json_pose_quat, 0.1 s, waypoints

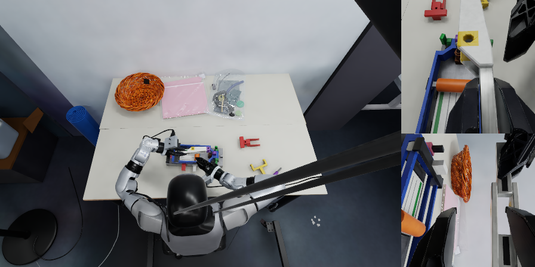R 254 -24 154, 63 77 -11, 9 7 99, 40. L 290 35 176, -3 -86 -50, -100 4 0, 10. Camera -104 -33 1046, 49 -1 -87, -5 -100 -2
{"right": {"position": [0.254, -0.024, 0.154], "rotation": [0.216, 0.263, 0.698, 0.630], "gripper": 0.040}, "left": {"position": [0.290, 0.035, 0.176], "rotation": [0.358, 0.600, -0.625, 0.348], "gripper": 0.010}}

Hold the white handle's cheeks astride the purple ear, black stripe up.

{"right": {"position": [0.259, -0.036, 0.169], "rotation": [0.263, 0.271, 0.665, 0.645]}, "left": {"position": [0.290, 0.035, 0.177], "rotation": [0.356, 0.606, -0.621, 0.347], "gripper": 0.000}}
